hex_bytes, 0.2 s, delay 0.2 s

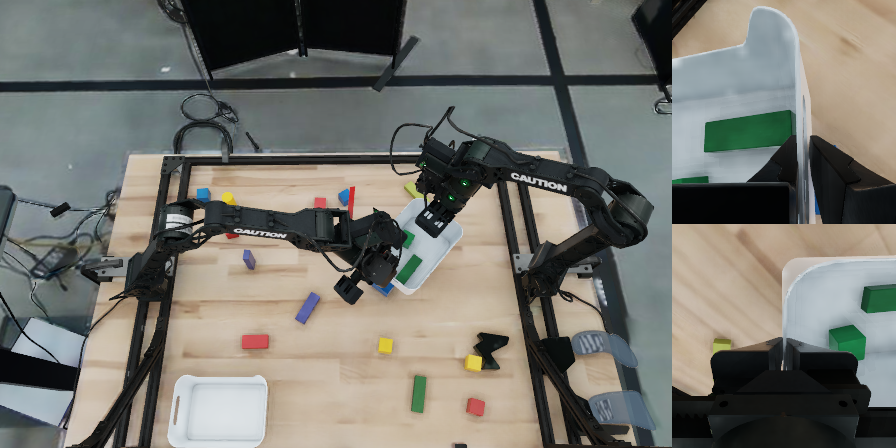R 222 939 447, -16 99 -4, -65 -14 -74, 2. L 99 944 309, 60 79 -16, -63 33 -70, 5. Camera 1072, -2 91 42, 100 2 0

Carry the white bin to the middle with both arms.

7818558128048017F4FFF7A48537AC8277F07FBFFF
